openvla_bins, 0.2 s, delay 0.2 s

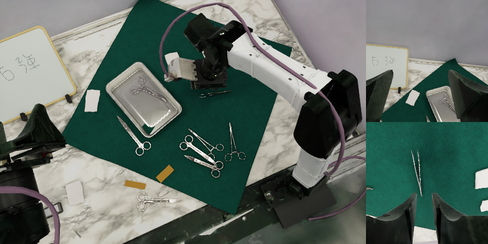R 93 -119 743, -16 23 96, -12 -97 22, 25. L -287 -3 413, -33 -94 9, 93 -34 -16, 88. Camera 774, 0 -22 -97

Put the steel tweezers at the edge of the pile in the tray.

129 129 133 129 128 128 73 128 128 128 128 128 128 255
